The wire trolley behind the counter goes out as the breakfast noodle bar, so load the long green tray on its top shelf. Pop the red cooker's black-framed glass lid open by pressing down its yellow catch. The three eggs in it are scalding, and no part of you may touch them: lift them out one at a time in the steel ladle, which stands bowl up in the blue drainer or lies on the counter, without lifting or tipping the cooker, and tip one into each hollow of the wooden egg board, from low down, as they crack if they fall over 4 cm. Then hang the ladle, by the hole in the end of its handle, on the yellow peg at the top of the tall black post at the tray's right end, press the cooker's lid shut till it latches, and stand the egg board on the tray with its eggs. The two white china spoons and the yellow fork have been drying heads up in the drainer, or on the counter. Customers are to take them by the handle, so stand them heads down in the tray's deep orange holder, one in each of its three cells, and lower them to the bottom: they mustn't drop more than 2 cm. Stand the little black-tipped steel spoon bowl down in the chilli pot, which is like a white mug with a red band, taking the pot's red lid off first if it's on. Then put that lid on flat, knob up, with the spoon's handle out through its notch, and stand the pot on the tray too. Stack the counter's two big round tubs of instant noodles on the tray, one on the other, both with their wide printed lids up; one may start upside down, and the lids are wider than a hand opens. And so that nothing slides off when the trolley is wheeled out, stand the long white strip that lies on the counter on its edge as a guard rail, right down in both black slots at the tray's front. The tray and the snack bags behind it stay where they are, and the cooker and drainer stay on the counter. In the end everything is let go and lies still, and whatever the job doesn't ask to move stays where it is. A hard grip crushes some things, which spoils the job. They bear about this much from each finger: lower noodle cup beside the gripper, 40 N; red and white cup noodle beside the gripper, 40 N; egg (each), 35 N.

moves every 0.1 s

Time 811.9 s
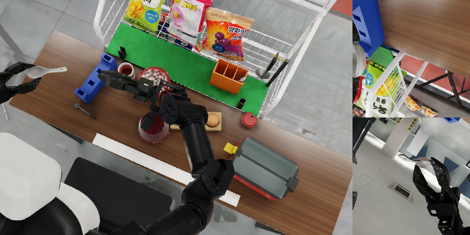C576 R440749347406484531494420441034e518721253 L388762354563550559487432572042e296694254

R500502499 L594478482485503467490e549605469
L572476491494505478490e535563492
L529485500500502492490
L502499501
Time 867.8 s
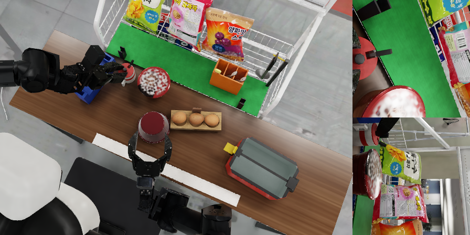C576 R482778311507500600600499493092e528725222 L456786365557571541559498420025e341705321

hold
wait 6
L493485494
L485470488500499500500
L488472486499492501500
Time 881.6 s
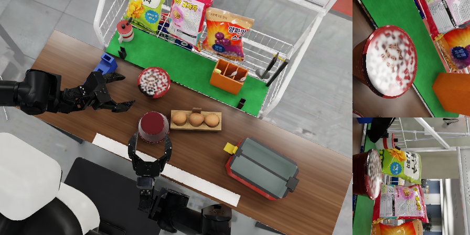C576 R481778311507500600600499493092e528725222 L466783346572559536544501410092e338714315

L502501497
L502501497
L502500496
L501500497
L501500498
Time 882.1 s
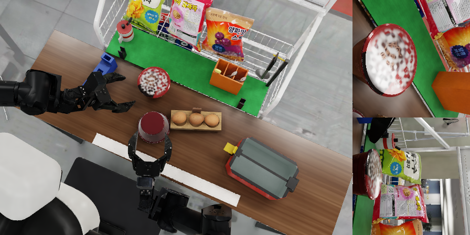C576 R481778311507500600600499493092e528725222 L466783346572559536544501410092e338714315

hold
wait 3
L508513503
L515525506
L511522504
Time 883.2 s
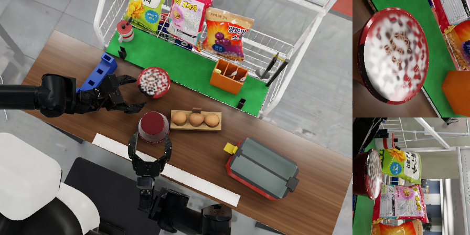C576 R481778311507500600600499493092e528725222 L475797349573559535543500410092e350721314

L511518507
L512518505
L507514504
L507508505
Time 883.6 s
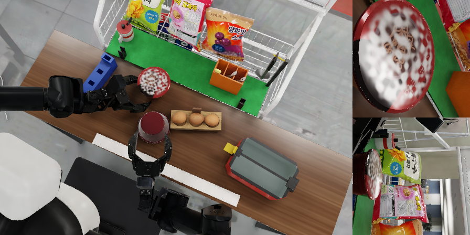C576 R481778311507500600600499493092e528725222 L479803350573559535543500410092e355724313

L508505505
L509503505
L505500505e504504497
L504499505e503504497
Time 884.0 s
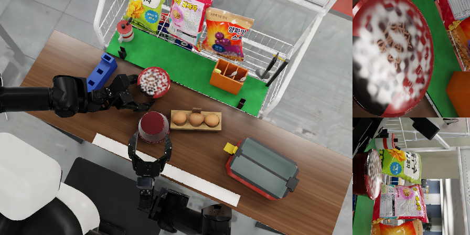C576 R481778311507500600600499493092e528725222 L482804352573559535543501410092e359726312

L505500505
L506501504
L506501505
L505499505
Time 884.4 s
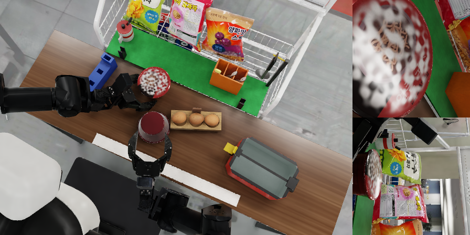C576 R481778311507500600600499493092e528725222 L484805352573559535543500410092e361726312

L502498504500501500493
L500498503500501500493
L499499503501500500486
L499500503500499500486
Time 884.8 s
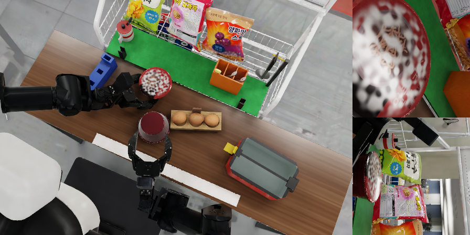C576 R481778311507500600600499493092e528725222 L485804353573559534542500409084e361726312

L499500502500499500486
L499501502500500501486
L498501501500500501486
L498501501500500501493
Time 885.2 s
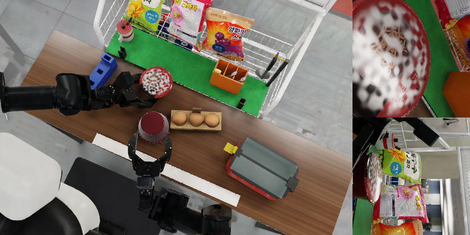C576 R481778311507500600600499493092e528725222 L485804353573559534542500409081e361726312

L499502500500500500493
L499501500500500500493
hold
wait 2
L499488500
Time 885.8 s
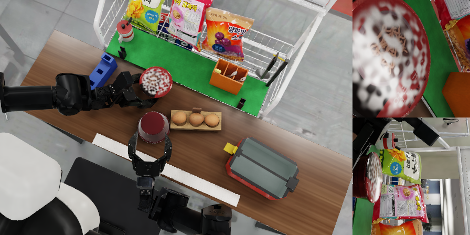C576 R481778311507500600600499493092e528725222 L485804353573559534542500409081e361726313

L499475501500499500490
L502461510500492500490
L506452517501487499490
L507462526501486498490
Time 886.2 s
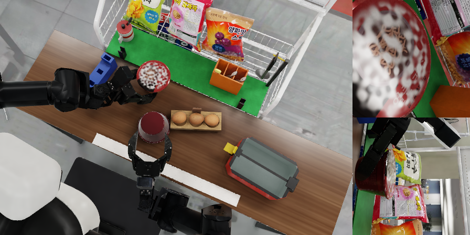C576 R481778311507500600600499493092e528725222 L483793357567561542553501415081e359723314

L504478535501486498490
L502489530500489499490e512505497
L502492530500489499490e514506496
L502493535501487499490
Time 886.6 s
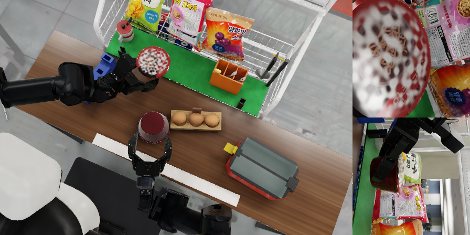C576 R481778311507500600600499493092e528725222 L483790367560562551564501423081e363724314

L502494533501488499490
L503496533501488498490
L502498535501488498490
L501499532501489498490
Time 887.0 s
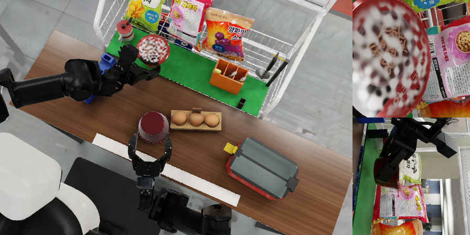C576 R481778311507500600600499493092e528725222 L482792381550561561577501436081e371726313

L502495520501493498490
L502497515501494498490
L503499516502494498490
L502500516502494499490
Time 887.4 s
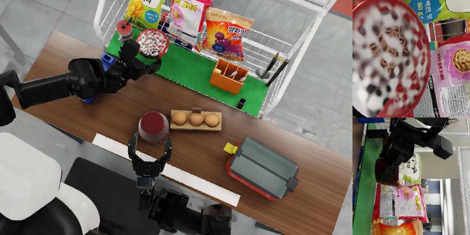C576 R481778311507500600600499493092e528725222 L481794387545560566582501443081e376726312

L502500513501495499490
L503498512501496499490
L503496511501496498490
L504495510501497498490
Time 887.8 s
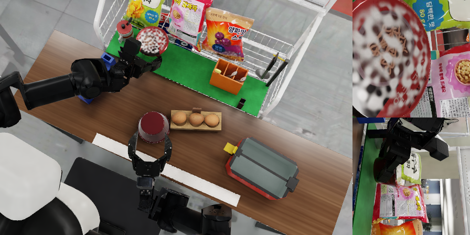C576 R481778311507500600600499493092e528725222 L481796391541560568585501447081e380726311

L503496509501497498490
L504496509501497498490
L505495507
L505494504
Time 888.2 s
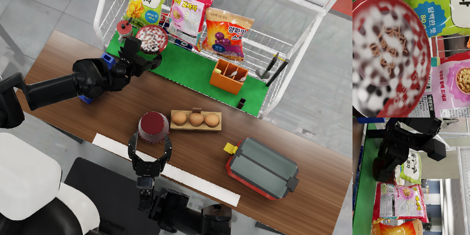C576 R481778311507500600600499493092e528725222 L480797393539560569587501450080e382726311

L506492503
L506492502
L506492502
L506492502
